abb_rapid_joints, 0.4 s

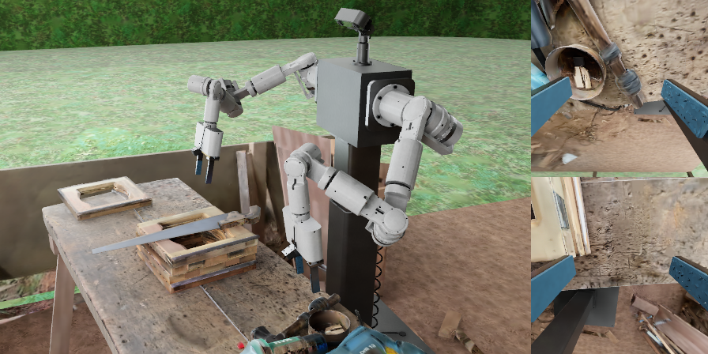R joints -29 73 47 -87 48 113 38, 481 -249 199, 18 3 -98, 11 -99 -1, 94. L joints -123 -62 125 -108 -51 121 -47, 379 446 136, -13 0 -99, 0 -100 0, 94. Camera 944 1679 913, -32 -88 -34, -94 34 0
T_ROB_R: MoveAbsJ [-28.6,72.7,47.4,-86.9,48.2,113.4,37.8], vmax, fine, tool0;
T_ROB_R: g_MoveTo 93.8;
T_ROB_L: MoveAbsJ [-122.7,-62.0,124.8,-108.4,-50.9,121.2,-47.1], vmax, fine, tool0;
T_ROB_L: g_MoveTo 93.7;

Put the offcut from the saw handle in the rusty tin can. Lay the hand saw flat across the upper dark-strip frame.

T_ROB_R: MoveAbsJ [-28.8,70.2,48.0,-87.6,49.0,114.1,37.7], vmax, fine, tool0;
T_ROB_R: g_MoveTo 93.7;
T_ROB_L: MoveAbsJ [-123.0,-61.1,126.0,-108.4,-51.8,120.1,-47.8], vmax, fine, tool0;
T_ROB_L: g_MoveTo 93.9;
